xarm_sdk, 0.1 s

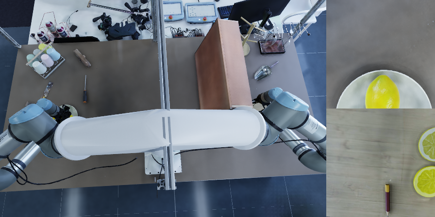R 336 -718 85, 16 3 -99, -17 98 0, 48. L 294 688 103, 0 0 -100, -86 51 0, 87. Camera -170 -5 1633, 31 -1 -95, -6 -100 0
right.set_servo_cartesian([336.3, -718.0, 84.8, -179.8, 9.5, -169.9])
right.set_gripper_position(465)
left.set_servo_cartesian([294.0, 688.5, 103.2, -179.9, 0.0, -120.8])
left.set_gripper_position(841)

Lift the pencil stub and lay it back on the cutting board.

right.set_servo_cartesian([334.3, -718.0, 80.1, -179.8, 9.9, -170.0])
right.set_gripper_position(255)
left.set_servo_cartesian([293.9, 688.5, 103.1, -179.9, 0.0, -120.7])
left.set_gripper_position(836)
